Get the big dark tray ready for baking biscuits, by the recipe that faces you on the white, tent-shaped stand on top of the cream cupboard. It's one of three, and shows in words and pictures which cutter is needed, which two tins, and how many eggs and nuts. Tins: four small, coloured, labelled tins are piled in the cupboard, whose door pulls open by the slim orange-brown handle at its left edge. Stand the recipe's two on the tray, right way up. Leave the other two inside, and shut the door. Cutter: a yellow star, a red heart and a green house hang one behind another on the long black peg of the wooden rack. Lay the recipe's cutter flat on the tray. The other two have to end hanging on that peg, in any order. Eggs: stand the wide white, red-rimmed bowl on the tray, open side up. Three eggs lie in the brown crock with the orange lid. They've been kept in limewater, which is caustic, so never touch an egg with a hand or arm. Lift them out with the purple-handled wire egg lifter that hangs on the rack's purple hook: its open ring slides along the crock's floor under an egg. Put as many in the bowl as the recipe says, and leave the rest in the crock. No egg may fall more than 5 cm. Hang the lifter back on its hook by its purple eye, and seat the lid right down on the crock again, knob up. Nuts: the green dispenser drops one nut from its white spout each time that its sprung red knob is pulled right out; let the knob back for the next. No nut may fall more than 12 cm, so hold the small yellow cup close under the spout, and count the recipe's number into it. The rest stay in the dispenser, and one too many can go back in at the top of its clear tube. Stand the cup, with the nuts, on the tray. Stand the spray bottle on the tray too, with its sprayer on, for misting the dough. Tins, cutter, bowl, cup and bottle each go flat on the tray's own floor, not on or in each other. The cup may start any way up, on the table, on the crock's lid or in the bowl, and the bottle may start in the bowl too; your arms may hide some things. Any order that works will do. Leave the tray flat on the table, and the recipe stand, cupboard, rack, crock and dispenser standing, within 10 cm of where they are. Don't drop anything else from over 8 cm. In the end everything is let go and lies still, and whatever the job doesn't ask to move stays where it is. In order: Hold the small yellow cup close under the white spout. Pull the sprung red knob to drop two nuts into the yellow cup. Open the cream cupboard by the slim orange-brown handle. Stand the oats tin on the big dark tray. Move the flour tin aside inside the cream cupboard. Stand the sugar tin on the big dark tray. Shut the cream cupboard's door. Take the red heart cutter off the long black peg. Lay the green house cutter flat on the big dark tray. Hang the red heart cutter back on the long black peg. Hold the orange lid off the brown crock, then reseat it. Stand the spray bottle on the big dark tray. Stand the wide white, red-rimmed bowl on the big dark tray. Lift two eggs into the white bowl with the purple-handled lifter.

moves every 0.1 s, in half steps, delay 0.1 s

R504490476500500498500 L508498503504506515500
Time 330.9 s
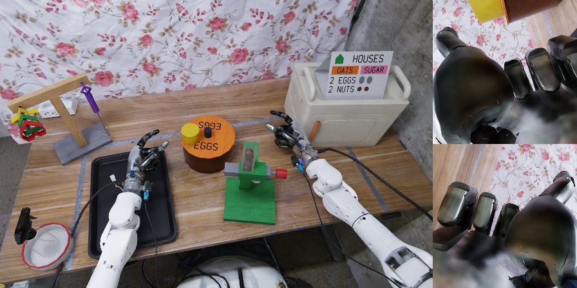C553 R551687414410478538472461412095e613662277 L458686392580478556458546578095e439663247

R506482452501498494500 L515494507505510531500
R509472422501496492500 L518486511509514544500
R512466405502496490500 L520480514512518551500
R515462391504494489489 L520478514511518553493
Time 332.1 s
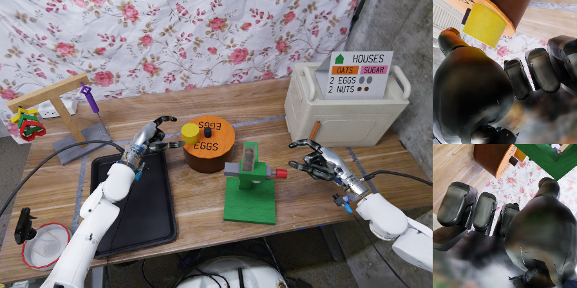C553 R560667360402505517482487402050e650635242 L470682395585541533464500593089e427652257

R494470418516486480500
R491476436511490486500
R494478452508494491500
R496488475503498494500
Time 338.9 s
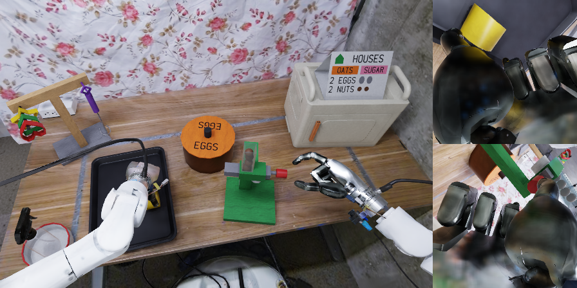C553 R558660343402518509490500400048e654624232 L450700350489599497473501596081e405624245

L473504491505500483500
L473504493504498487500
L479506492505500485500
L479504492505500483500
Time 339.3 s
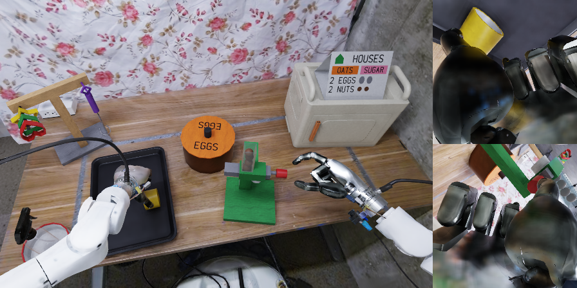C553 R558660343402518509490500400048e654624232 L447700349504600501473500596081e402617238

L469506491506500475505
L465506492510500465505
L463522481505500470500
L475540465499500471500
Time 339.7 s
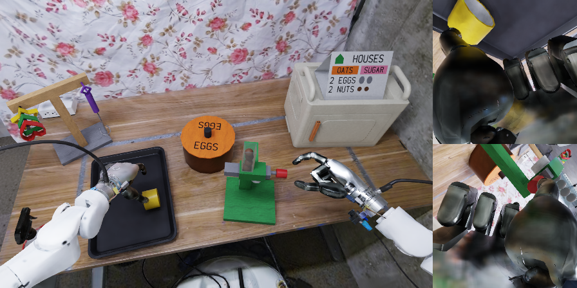C553 R558660343402518509490500400048e654624232 L443697352524597510474497597085e401612232

L483534471496500485500
L493518483
L501504494
hold
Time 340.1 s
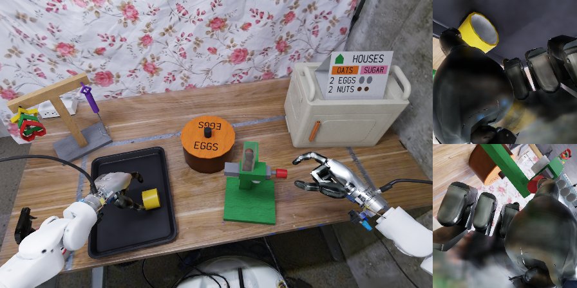C553 R558660343402518509490500400048e654624232 L440702347533594509474500597085e401613229

hold
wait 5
L510524504
L519548505
L527556507
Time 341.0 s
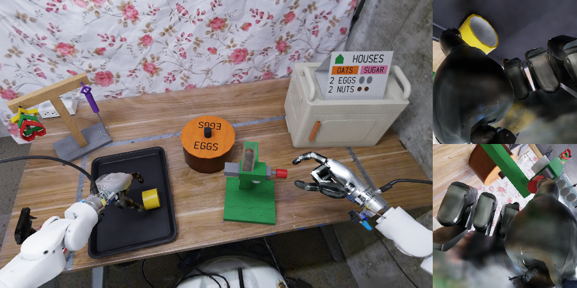C553 R558660343402518509490500400048e654624232 L440705348532594508475500597085e402616229

L525548508e524576492
L515522509500498498460e517550493
L510508504501498496460
L502502500500500498460
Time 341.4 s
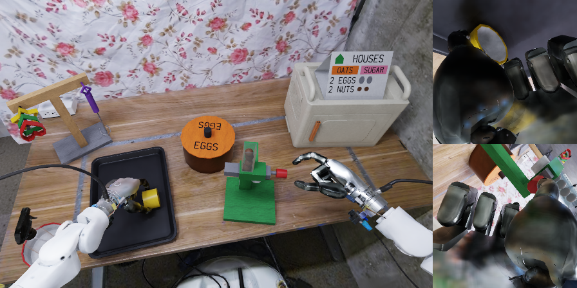C553 R558660343402518509490500400048e654624232 L444712349533594508475500597060e405627228

L500502500500500500460
L500502500500500500460
L500502500500500500460
hold
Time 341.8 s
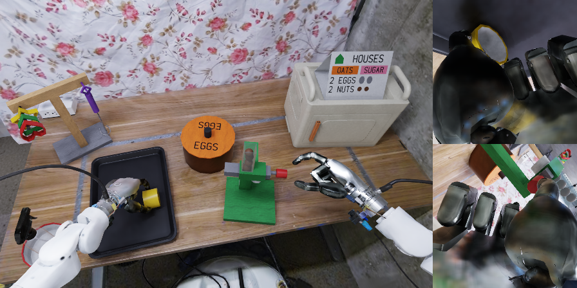C553 R558660343402518509490500400048e654624232 L444712349533594509475500597059e405627228

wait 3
L504476499502500502490
L509452497502502502490
L548444492514518515490
L577452487522530528490e501500480
L606462475524536528490e508520477
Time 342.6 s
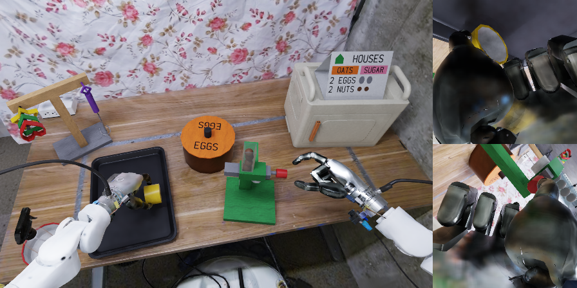C553 R558660343402518509490500400048e654624232 L449704349525596513483491598059e404623227

L608466476526534525490
L606472475526536527490
L601470479528536529490
L594468486528536529490e513534494
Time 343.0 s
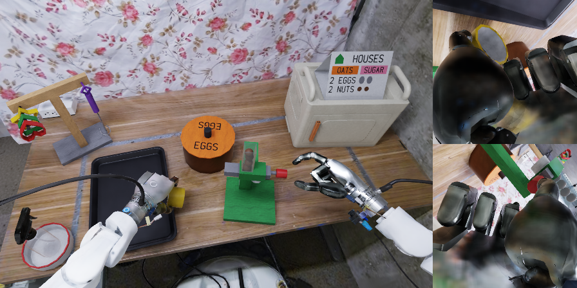C553 R558660343402518509490500400048e654624232 L468698344508596527513472595059e405627224

L589468487528536529490e517540495
L585470488528534527490
L584476484528536527490
L579474489528536529490
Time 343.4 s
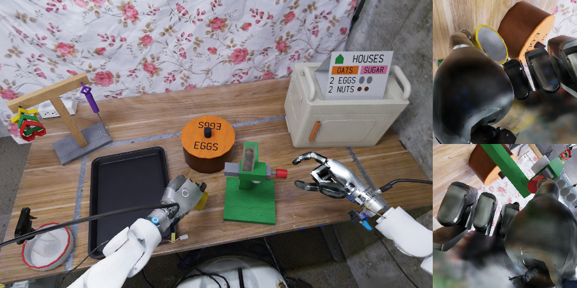C553 R558660343402518509490500400048e654624232 L485693342495588546544460580059e408632224

L577472491528536529490
L572472492529536529490
L570472494529538529490
L568474491527538531490
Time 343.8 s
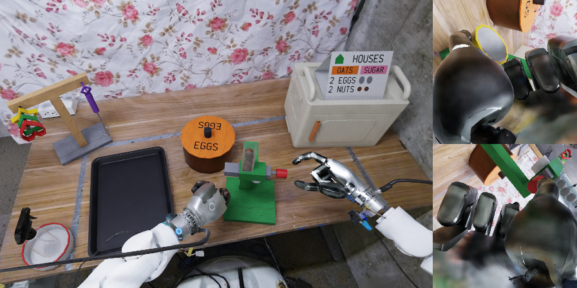C553 R558660343402518509490500400048e654624232 L499689339491575565573460556059e409636227

L566472495529536531490e512524524
L568470495529536529490e514524527
L568472493528536527490
L568470493529538529490
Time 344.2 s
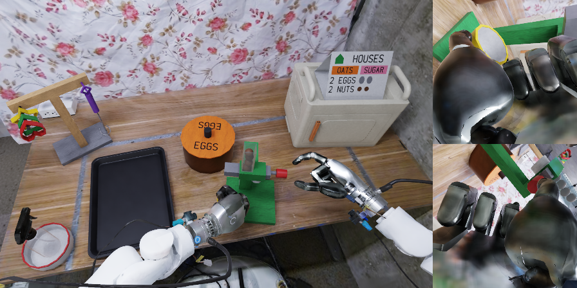C553 R558660343402518509490500400048e654624232 L512686337494559581592472527059e411640232

L566470495529536531490
L566468495529536529490
L566466495528536527490
L549468521519526518490
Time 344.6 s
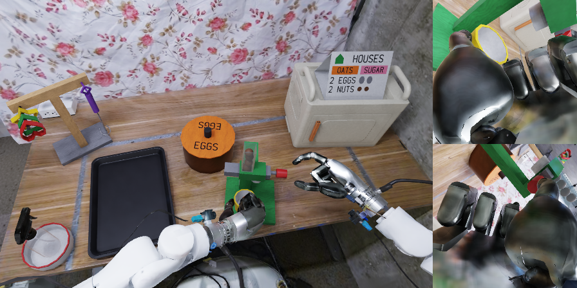C553 R558660343402518509490500400048e654624232 L524683335505541591600492498059e414643241

L537468545512516510490
L517474558509506506490
L511478553
L505486531
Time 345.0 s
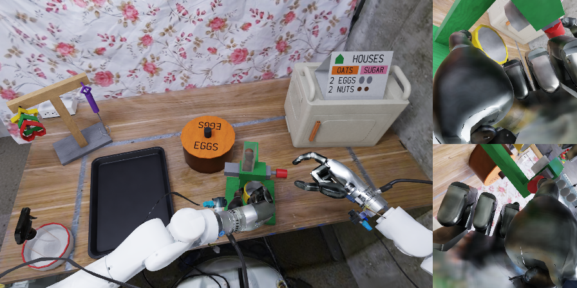C553 R558660343402518509490500400048e654624232 L530680342511535593599500488059e418645250

L504490513
L504496501
hold
hold
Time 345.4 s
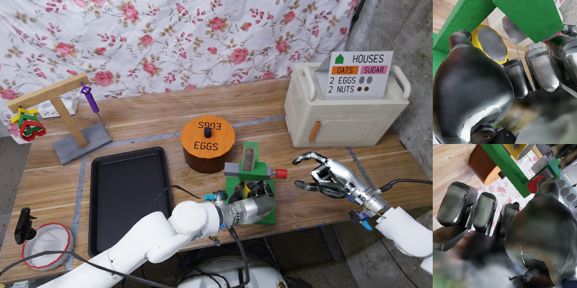C553 R558660343402518509490500400048e654624232 L530678345511534593599500488059e419646252

L502496498
L502496498
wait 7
R475500502
R451500504
R441498502
R449498501
R471498501500498502460
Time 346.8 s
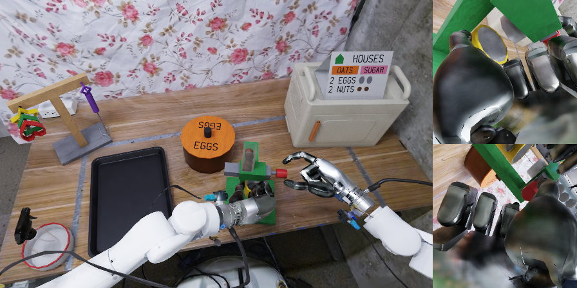C553 R550661344402518510490500401048e654625236 L530678344512534593599500488059e419646253

R488498500500498502460
R498500502500500500482
R498498502500500500482
R500500502500500500482
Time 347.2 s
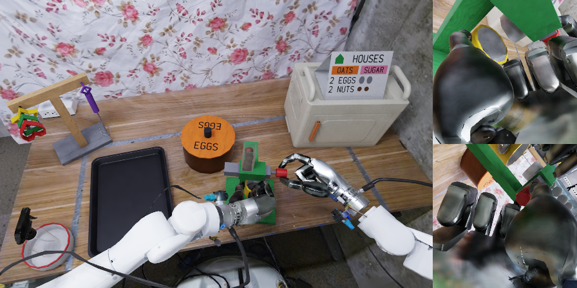C553 R548661343402517509491500400021e654626237 L530678344512534593599500488059e419646253

hold
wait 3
R518498499
R539498497
R545500498
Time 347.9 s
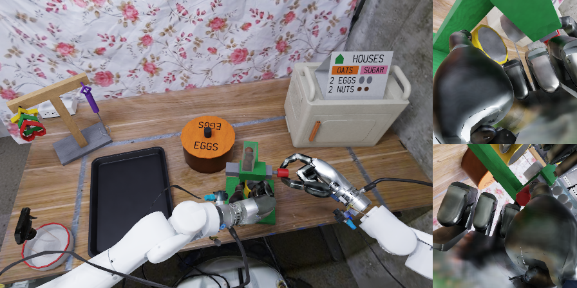C553 R550661343402517509491500400021e654626236 L530678344512534593599500488059e419646253

R541500497
R525500498
R510500500
R504498503
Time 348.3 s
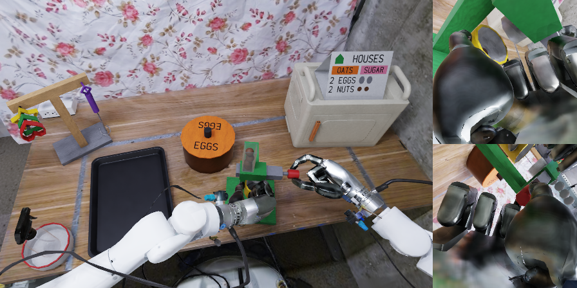C553 R556661342402517509491500400021e654625233 L530678344512534593599500488059e419646253

R504498503
R483500503
R462500506
R456498507
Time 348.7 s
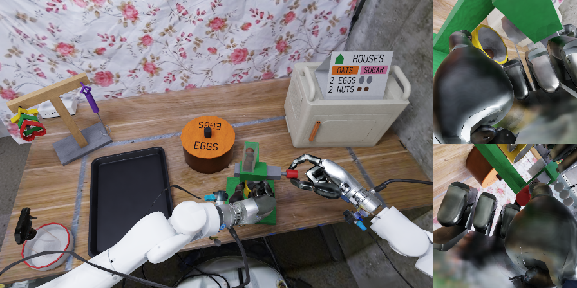C553 R553661343402517509491500400021e654625234 L530678344512534593599500488059e419646253

R461498505
R477498504
R493498503
R500500500
